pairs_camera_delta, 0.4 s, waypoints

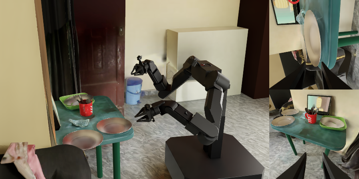R -7 -117 2165, -69 49 -53, -69 -25 68, 31. L 17 174 1739, -91 41 -5, 36 85 39, 30. Base. Camera 813, 0 -94 -34

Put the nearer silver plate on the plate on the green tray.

R: position x=+0 y=+0 z=+0 grip=-1 | L: position x=-31 y=+27 z=+4 rotation rx=+0.3 ry=+0.4 rz=-0.4 grip=-1 | base forward=+0 left=+0 turn_left=+0.0
